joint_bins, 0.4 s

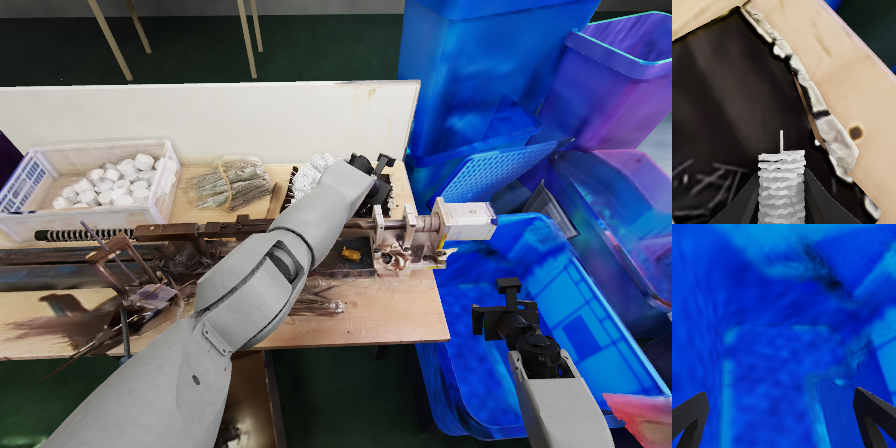R joints 17 -11 -4 107 -1 -39 1, 511 -320 -10, 78 -9 -62, 1 -99 16, 89. L joints 56 0 -54 -30 29 41 17, 834 -60 28, 43 -33 -84, -61 -79 0, 25. Torso joints -376. Base. Camera 158 60 723, 64 0 -77, 0 -100 0

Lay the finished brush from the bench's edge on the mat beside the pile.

128 128 128 128 128 128 128 253 128 127 128 130 128 126 129 112 128 128 128 128
